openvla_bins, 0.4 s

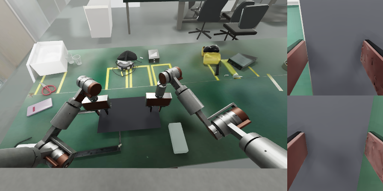R 79 99 855, -8 63 77, 100 0 10, 53. L -274 118 838, 6 62 78, 99 -12 1, 51. Base. Camera 777, 1 -62 -79

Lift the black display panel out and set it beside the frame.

129 116 137 128 127 125 148 131 119 135 130 126 126 147 128 128 128
